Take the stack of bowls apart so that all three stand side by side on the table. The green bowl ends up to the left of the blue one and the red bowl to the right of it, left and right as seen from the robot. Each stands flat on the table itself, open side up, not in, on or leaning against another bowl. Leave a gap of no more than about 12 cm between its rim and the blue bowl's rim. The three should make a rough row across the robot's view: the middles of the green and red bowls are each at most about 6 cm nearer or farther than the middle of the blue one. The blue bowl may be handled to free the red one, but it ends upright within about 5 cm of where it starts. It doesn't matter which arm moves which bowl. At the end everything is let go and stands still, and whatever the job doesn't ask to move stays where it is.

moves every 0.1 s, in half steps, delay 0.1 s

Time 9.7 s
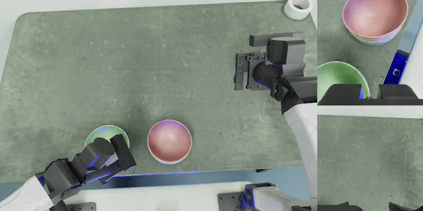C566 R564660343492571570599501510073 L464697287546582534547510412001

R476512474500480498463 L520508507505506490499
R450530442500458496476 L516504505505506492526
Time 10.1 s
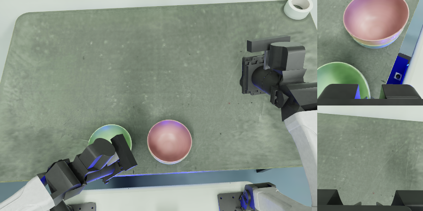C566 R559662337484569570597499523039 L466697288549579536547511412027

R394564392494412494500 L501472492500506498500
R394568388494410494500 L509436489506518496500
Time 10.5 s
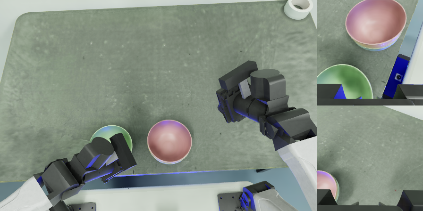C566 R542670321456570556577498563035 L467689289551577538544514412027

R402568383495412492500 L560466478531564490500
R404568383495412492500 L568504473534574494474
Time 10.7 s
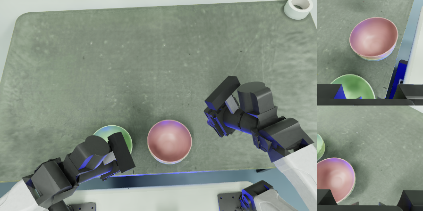C566 R533674312445571544560497580035 L471683288559571537534520408027

R404568383497412492500 L576516479539578493474
R415564394496420494500 L583510486543580489487
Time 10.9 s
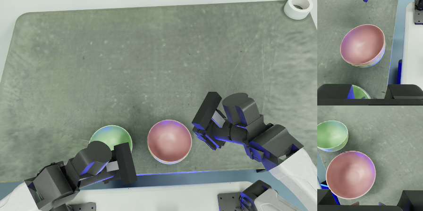C566 R525679302438573529539497592035 L475685287565569532517528405000

R423558406498428496500 L591502491547582485500
R441546432498444496500 L591498491545578483500
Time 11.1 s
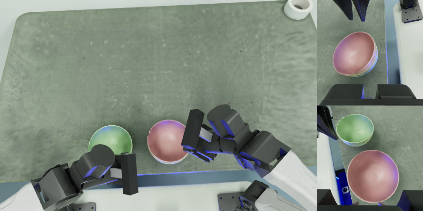C566 R518682294434574516520497598035 L480686287571565527501537407000

R454542449498456496500 L585496488543574483500
R474530470500474498500 L571494485535562485500
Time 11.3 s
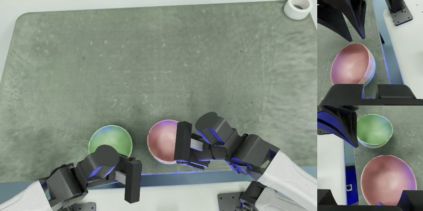C566 R514684290434575507507497600035 L486686287577561521487546412000

R489524483500486498500 L557494484527552486500
R499520490498492498500 L539498483517536489500
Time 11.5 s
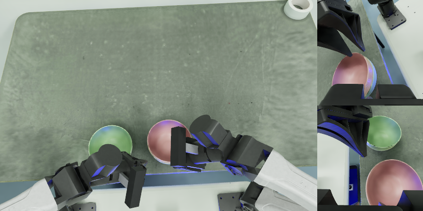C566 R512685289433574505503496600035 L490685287580557516479553418000

R501520490496494498500 L525502484511524493500
R503520490496496496500 L513506483504516496500
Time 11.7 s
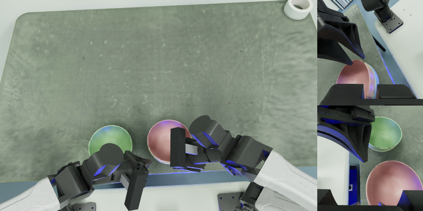C566 R512685289433574505503496600035 L492684287582555514476556421000

R503522490496496496500 L509510483502514498500
R505518490496496496500 L507514482500512500500
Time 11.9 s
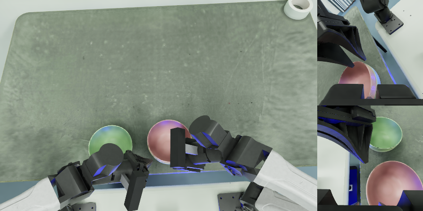C566 R512686288433574505503496600035 L492684287583554514475557422000

R503514492 L507514482498510500500
R500506496 L505512486498508500500
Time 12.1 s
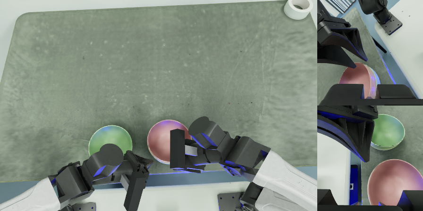C566 R512687288434575503502497600035 L493685286583554512473558423000

L503508492
L500502496
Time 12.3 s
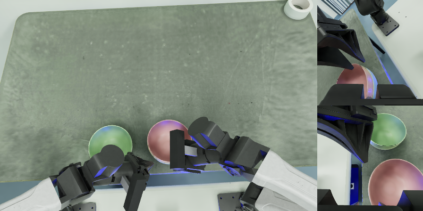C566 R512687288434575503501497600035 L493686285583554510472557423000

hold
hold
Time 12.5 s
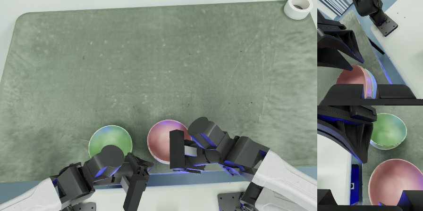C566 R512687288434575503501497600035 L493686285584554509472557423000

hold
R490512501 L504510500
R480526503 L510518499
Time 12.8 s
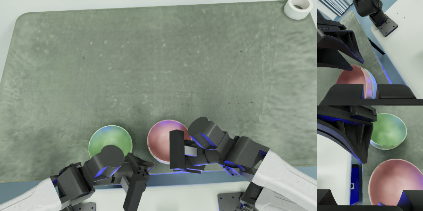C566 R512687288434575502501497600035 L493686285584554509472557423000

R470538504 L522538498
R463542507 L530550500
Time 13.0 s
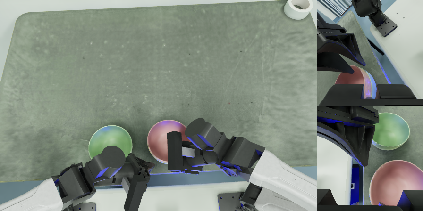C566 R510691286435576500498499600035 L494688284584554507470557424000

R463530513504506504500 L530544504
R467520518506508504500 L525530510502492498500
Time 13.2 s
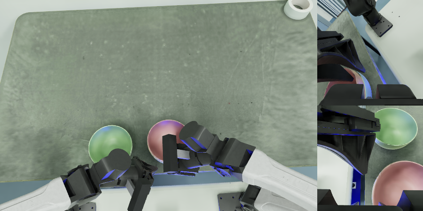C566 R508695286436576498497500600035 L496695282582557505467555424000

R477506518506510504500 L521504518502492494500
R483500517506510504500 L517492521503492492500
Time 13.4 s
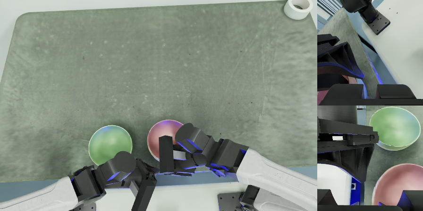C566 R506697286435576499497499600035 L498697282582556506467556424000

R493498516504508502500 L508490523502492494500
R497500512502508502500 L507492521500492496500
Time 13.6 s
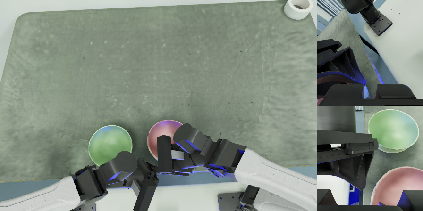C566 R505696287434575500498498600035 L499696283583555506468557424000

R501500510502508500464 L503496516500492498500
R501500510502508500464 L501496514500492500500
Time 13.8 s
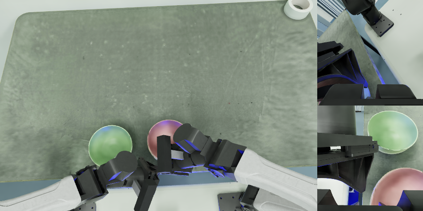C566 R505696287433575500498498600022 L500696283584554506468557425000

R501500508502506498478 L499496514500492500500
R502500506 L499496514498492500500
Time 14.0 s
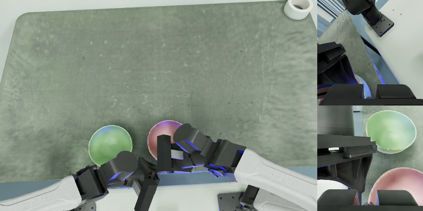C566 R504696288433574502500497600003 L500696283584554506468558425000

R504500504 L499496514498492500500
L499496514500492500500
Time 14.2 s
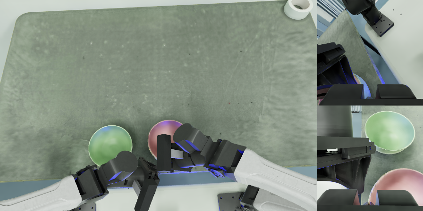C566 R504696288433574502500497600003 L500696283584555506469557424000

L503494518
L508494525
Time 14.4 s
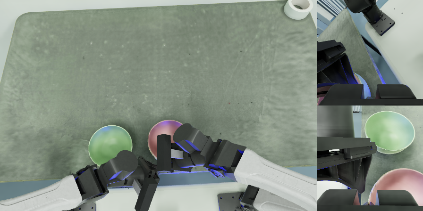C566 R504696288433574502500497600003 L499697284583555508470557423000

L510494523
L513490521
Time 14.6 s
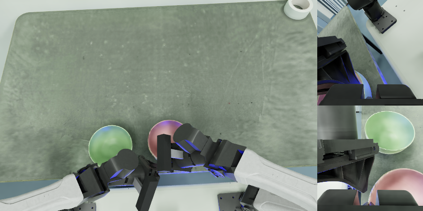C566 R504696288433574502500497600003 L499698286582556509471556422000

R502496500 L511488511
R502492500 L512486507502504494500
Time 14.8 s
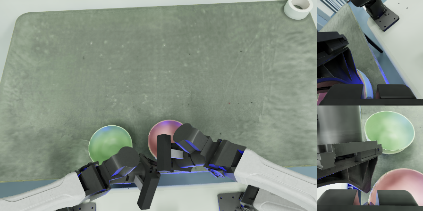C566 R504696288433575503500497600003 L499698287582556509471555422000

R502482498 L512486505502504494500
R500472498 L510486505502504494500
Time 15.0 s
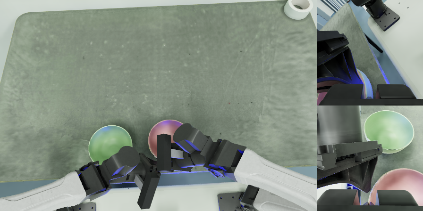C566 R505696288434575503501497600003 L499698287582556510471556422000

R498460498 L510488503502504496500
R494448502 L510488501502504496500
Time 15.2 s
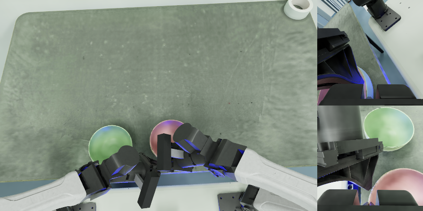C566 R506696288437577503502498600003 L499698288583556510472556422000

R488444503501498508497 L508490499
R486444505503496510497 L508492499
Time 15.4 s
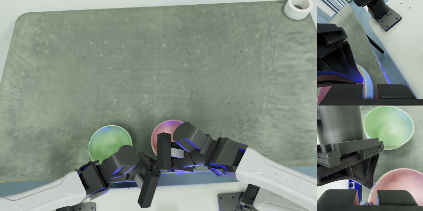C566 R507693288437578502502499600003 L500697288583555510472556422000

R486456503503496510497 L506492498
R486466501503496510497 L506492498
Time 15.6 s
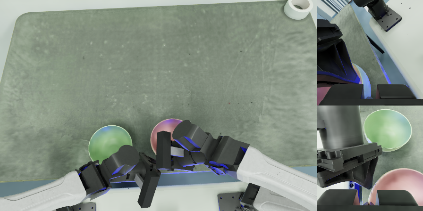C566 R506691288437578502502499600003 L500697288583555510472556422000

R486470501503496510497 L504494498
R484470501503496510497 L502498498
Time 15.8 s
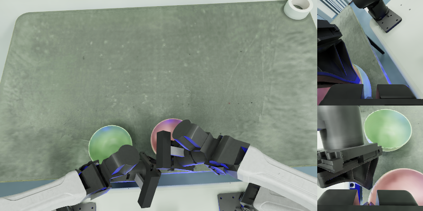C566 R507692288438578502502499600003 L500697288583554509472557423000

R482470503505496512497
R482468503505496512497
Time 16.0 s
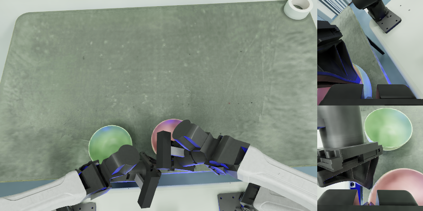C566 R507691287438579502502499600003 L500697288583554509471557423000

R482470505505496512497
R484476503503496512497
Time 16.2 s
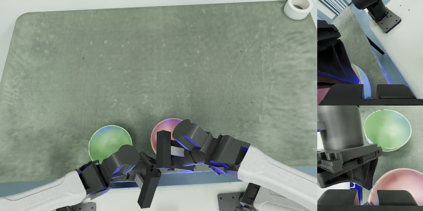C566 R506690288437578503502498600003 L500697288583554509471557423000

R488484501503496508497
R492492499502496506497
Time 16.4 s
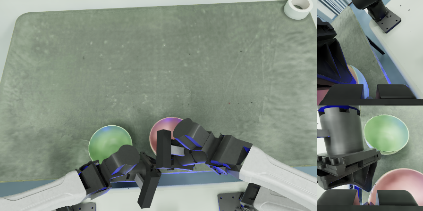C566 R505688288435576502502498600003 L500697288583554509471557423000

R494496502
R496498502
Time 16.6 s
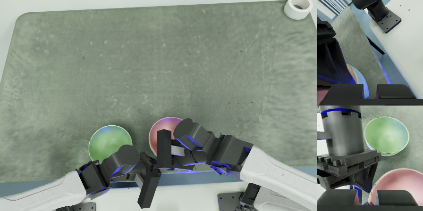C566 R505688288435576502501498600003 L500697288583554509471557423000

R496498500
R496498500
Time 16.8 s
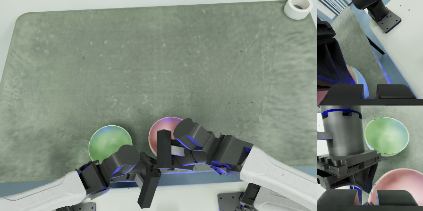C566 R505688288434576502501498600003 L500697288583554509471557423000

hold
hold
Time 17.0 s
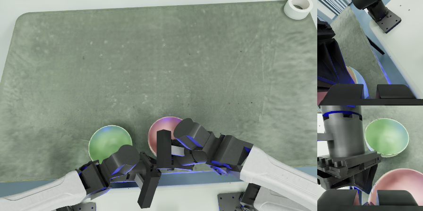C566 R504688288434575502500497600003 L500697288583554509471557423000

hold
hold
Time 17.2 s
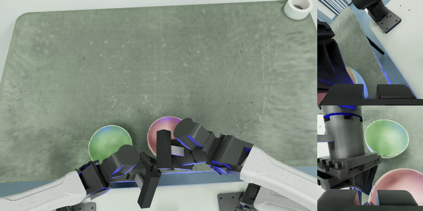C566 R504687288433574502500497600003 L500696288584554509471557423000

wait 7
R502522498 L493492483
R502542500 L488486467
R502558500 L486486471
R504564498 L485500479
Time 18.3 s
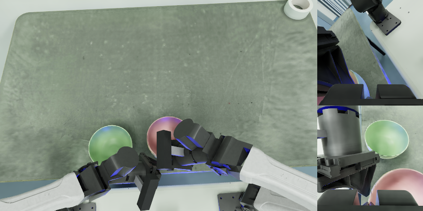C566 R504691288433574502500497600003 L501692285586551509472560425000

R502544502 L484524499493496510500
R498526506 L485536509493496512500
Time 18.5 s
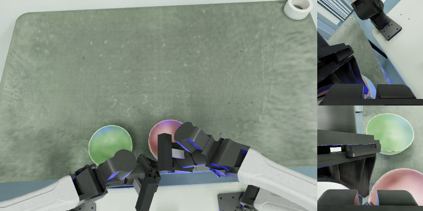C566 R505695287434575501500498600003 L502691285586550509473561426000

R496516506 L489536515493498512500
R498516504 L493530518493498510500
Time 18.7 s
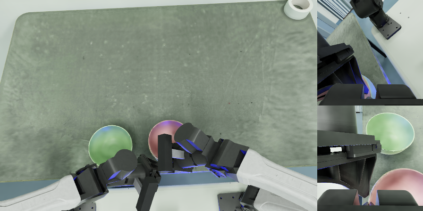C566 R504694287432574502500497600003 L501693286585552510472559424000

R502520502 L497518516496500506500
R504520500498502494497 L501508512
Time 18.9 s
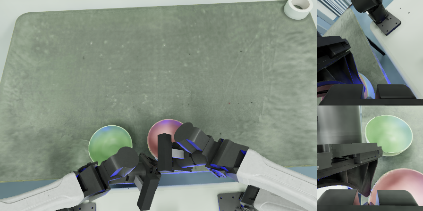C566 R504694288432574503500496600002 L501695287584554509471557423000

R504518498 L499502510
R506514496 L501498508
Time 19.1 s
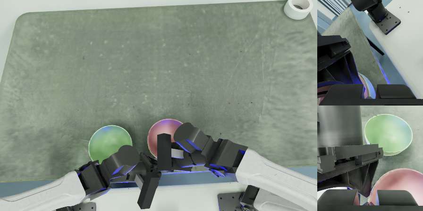C566 R504695288433574503500496600002 L501696287583554508471556423000

R506512496 L501496508
R508510497 L502496506
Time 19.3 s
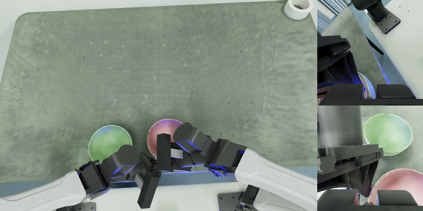C566 R504695288432574503500496600002 L500696287583555508471556423000

R508510497 L502494506
R508508499 L502494506
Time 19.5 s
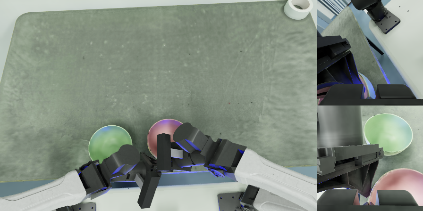C566 R504695288433574503500496600002 L500696287583555508470556423000

R508508497 L502494506
R506508496 L502496506
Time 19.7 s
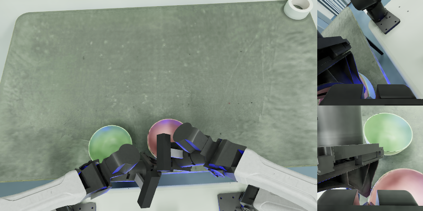C566 R504696289433574503500496600002 L501696287583555508470556423000

R506506496 L502496504
R506506496 L502496504
